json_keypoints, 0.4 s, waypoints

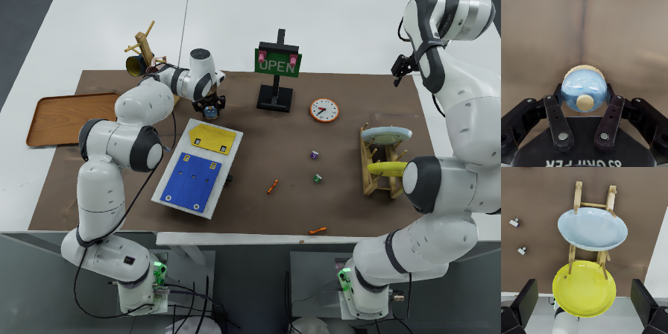R 513 -494 370, -16 1 -99, 3 -100 -1, 88. L 657 191 11, -1 1 -100, 15 -99 -1, 62. Camera -168 -4 1145, 44 1 -90, 2 -100 0
{"right": {"points": [532.1, -495.0, 488.4, 511.2, -440.1, 370.6, 514.6, -548.0, 369.2]}, "left": {"points": [658.6, 190.3, 130.6, 663.6, 150.9, 10.2, 651.4, 231.6, 11.0]}}

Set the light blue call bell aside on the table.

{"left": {"points": [658.9, 191.4, 124.9, 661.5, 170.7, 5.0, 656.4, 211.7, 4.9]}}
